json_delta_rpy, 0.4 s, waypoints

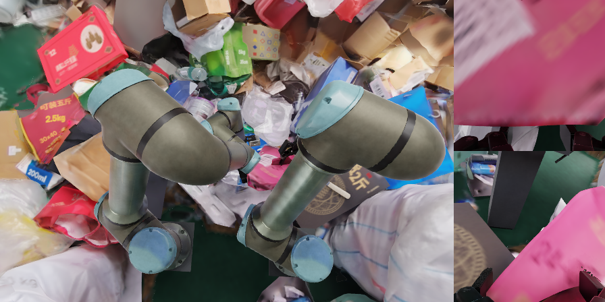R 312 -226 257, -68 31 -67, 12 94 32, 88. L 267 -41 246, -65 -24 -72, -72 -11 68, 52. Camera 62 18 1253, 29 1 -96, 5 -100 0

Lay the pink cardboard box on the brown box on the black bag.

{"right": {"position": {"x": -5.4, "y": 3.5, "z": 34.8}, "rotation": {"roll": 0.3, "pitch": 0.3, "yaw": 0.0}}, "left": {"position": {"x": -2.7, "y": 0.8, "z": 36.1}, "rotation": {"roll": -0.4, "pitch": -0.2, "yaw": 0.0}, "grip": 0.60}}
